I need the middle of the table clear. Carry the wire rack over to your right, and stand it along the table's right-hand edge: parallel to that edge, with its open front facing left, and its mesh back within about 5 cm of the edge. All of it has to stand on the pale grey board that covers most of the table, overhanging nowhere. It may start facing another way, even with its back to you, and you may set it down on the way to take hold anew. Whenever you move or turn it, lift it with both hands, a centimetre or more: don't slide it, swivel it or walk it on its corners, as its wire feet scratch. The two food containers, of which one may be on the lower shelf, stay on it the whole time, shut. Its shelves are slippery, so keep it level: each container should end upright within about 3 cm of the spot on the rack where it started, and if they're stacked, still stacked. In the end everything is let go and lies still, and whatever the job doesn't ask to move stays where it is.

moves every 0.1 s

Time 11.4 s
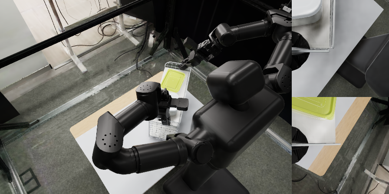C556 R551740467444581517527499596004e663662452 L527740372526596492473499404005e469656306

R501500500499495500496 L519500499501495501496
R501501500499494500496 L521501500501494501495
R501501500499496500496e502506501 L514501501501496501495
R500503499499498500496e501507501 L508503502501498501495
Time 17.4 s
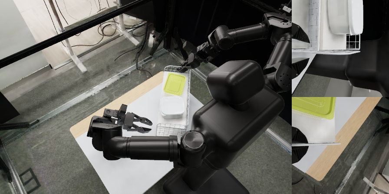C556 R551747468442581510518500598004e662666453 L507759377595527484484500401029e467696328

R501502499 L501507501
R501502499 L500503500
R501502500
R501502500
R501502499
R501502499
R501502499
R501502500
R501502500
R501502499 L511503496
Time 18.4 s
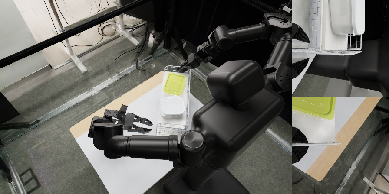C556 R551747468442581510518500598004e662666453 L508761377595527484484500401029e467697330

R501502499 L521506492500499499500
R501502499 L529507491
R501502500 L533509493
R501502500 L525505495
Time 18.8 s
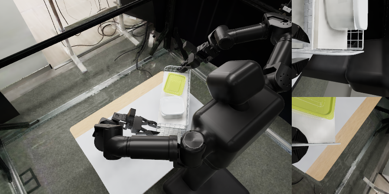C556 R551747468442581510518500598004e662666453 L518764374595526485485500401029e467696328

R501502499 L525505495
R501502499 L530508496
R501502500 L525506495
R501502500 L520504496
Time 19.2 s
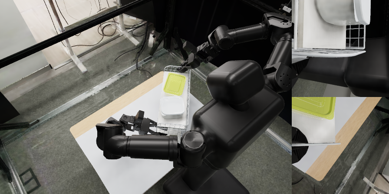C556 R551747468442581510518500598004e662666453 L529766372595526485484500401029e467696329

R501502499 L519505496
R501502499 L512503497
R501502500 L507502498
R501502500 L506502499
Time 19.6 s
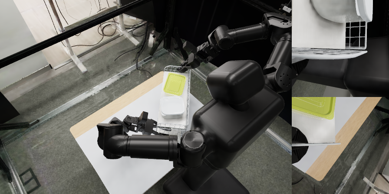C556 R551747468442581510518500598004e662666453 L534768371595526485484500401029e467696329

R501502499 L505501499500500500471
R501502499 L502501499500500500471
R501502500 L501501499500500500480
R501502500
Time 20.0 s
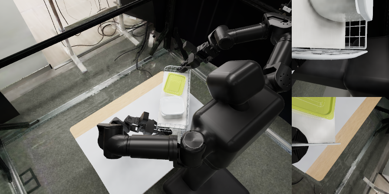C556 R551747468442581510518500598004e662666453 L535768371595526485484501401004e467697329

R501502499
R501502499
R501496500 L500496499
R500490500 L500491499
R499482501 L501484500
R497475504 L501479503
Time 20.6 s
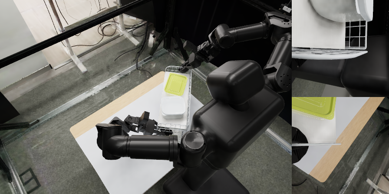C556 R553745467444582508518502598004e663665453 L535765370595526484484499401004e466694328

R495479505503500502496 L500485504
R495488504502500502496 L500493504
R496493503 L500496502
R496493504 L500496503
R496493504 L500497503
R496493504 L501497503
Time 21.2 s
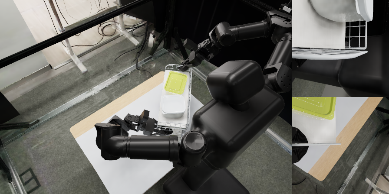C556 R552743467444582509518501598004e663664453 L535763370595526484484499401004e466692327

R496493503 L500497503
R497495503 L500498502
R498497502
R499498501
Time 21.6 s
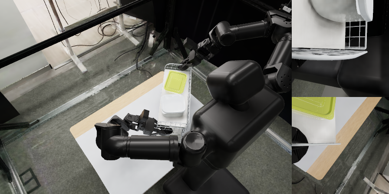C556 R552742468443582510517501598004e663664453 L535762371595526485484500401005e466692327

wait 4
R498497502500498500496 L506497501500498500496
R497495505500496500496 L512495502500496500496
R494495508500493500496 L520495504500493500496
R493497509500491500496 L526496506499491500496
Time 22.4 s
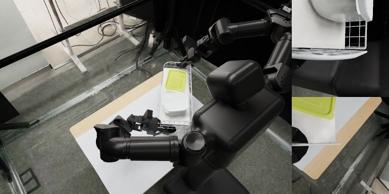C556 R550740470442581507511500599004e662663453 L539761372596526491490501400004e465690324

R492499509500489500496 L531497507499489500496
R491501509500488500496 L534499508500488500496
R493503507499491499496 L527499506500491500496
R494504505499491499496 L527499507499491499496
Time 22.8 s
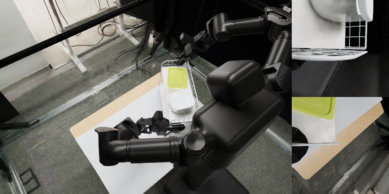C556 R546739475441581497494499600004e657661455 L553760377596526508508501400005e465690321

R492504506499489499496 L531500510499489500496
R493504506499489499496 L533500510499489499496
R493504504499489499496 L533499511500489499496
R493504503499489499496 L534499513500489500496
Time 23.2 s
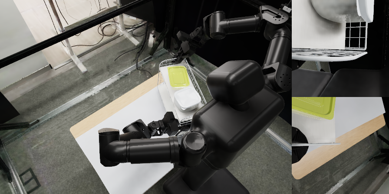C556 R543738477443581487477499597004e652661456 L566761382593526525525500403005e465692321

R493504503499489499496 L532498512500490500496
R493504502499489499496e486507505 L532498514500490500496
R494504502499489499496e486508505 L533498515500489499496
R493504501499490499496 L531498515501489499496e506519512
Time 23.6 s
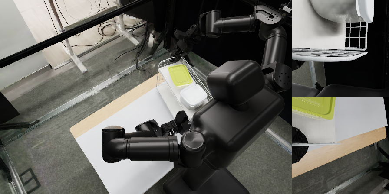C556 R540739479446581478461499592004e646662458 L578761389588527540541500409005e467697326

R493503499499489499496 L531498516501489499496
R493503499499489499496 L532497518500489499496
R496503499498492499496 L525497514500492499496
R497504498498493500496 L521498512501494500496
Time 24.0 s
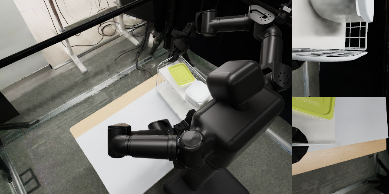C556 R537739479450581471449499586004e641663459 L588761395582527551553500415005e470704332

R496504498499492500496 L521499513501493500496
R498504498499495499496 L515497509501495499496
R498506498499497499496 L511500506501497499496
R498507499499497500496 L510504507501497500496
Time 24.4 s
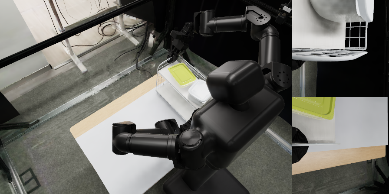C556 R536740478453581466441499581004e638664460 L594762399577527558561500420005e474709338

R499512498 L508508504
R500513499 L504509501
R500513499 L501509500
R500511499 L501507500
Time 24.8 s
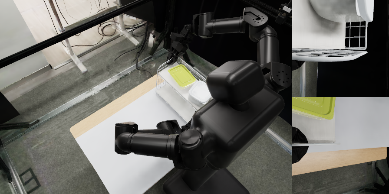C556 R536743478453581465440499580004e636666460 L595765400576527559562500421005e476712339

R500508498 L501504499
R500508498 L501503499
R500509499 L501505499
R501510499 L502506499
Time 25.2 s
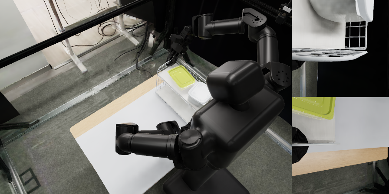C556 R535746478453581465440499580004e636667461 L595767400576526559562500421005e476714339

R501509498 L502505499
R501506498 L501504499
R501505499 L500504499
R501505499 L500504498
R501505499 L500504498
R501505499 L500504498
R501505499 L500504498
R502504499 L500503498
R502504499 L500503498
R502504499 L500503499
R501503499 L500503499
R501503499500500499526 L500503499499500501526
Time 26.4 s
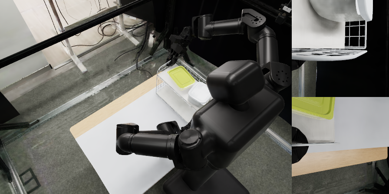C556 R535747478453581465440500580006e635667461 L595768400576525559561500421006e477714339

R501503499500500499526 L500503499499500501526
R502503500500500499522 L500501499500500500521
R502502501500500500509 L500499499500500499509
hold
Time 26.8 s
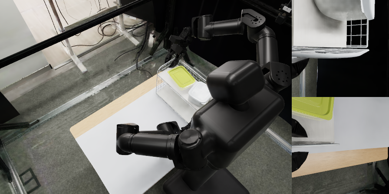C556 R535748478453581464440500580029e635668461 L596768400576526559561500421029e477714339

hold
hold
hold
R502490502 L489497492
R504481503 L479493484
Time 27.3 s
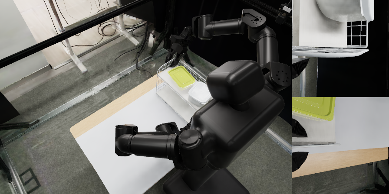C556 R536746478453581464440500580029e636667461 L593768398576526559561500421030e475713336

R504475505 L474491480
R504473504 L473490479
R504476503 L476491481
R504474504500500500505 L475490483
